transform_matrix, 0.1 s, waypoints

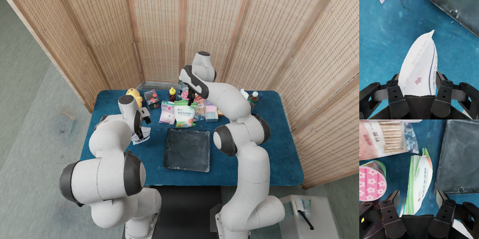R 642 30 200, -22 17 -96, -97 -7 21, 61. L 404 318 158, -3 -1 -100, -85 -53 3, 53. Camera -88 47 1193, 51 3 -86, 7 -100 1
right matrix: 0.035 -0.974 -0.222 0.642 -0.982 -0.074 0.172 0.030 -0.184 0.212 -0.960 0.200; gripper: 0.061
left matrix: 0.531 -0.846 -0.033 0.404 -0.847 -0.531 -0.010 0.318 -0.009 0.033 -0.999 0.158; gripper: 0.053

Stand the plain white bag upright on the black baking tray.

right matrix: -0.003 -0.971 -0.239 0.650 -0.979 -0.047 0.199 0.037 -0.205 0.234 -0.950 0.194
left matrix: 0.533 -0.846 -0.031 0.404 -0.846 -0.532 -0.009 0.318 -0.009 0.031 -0.999 0.157; gripper: 0.012
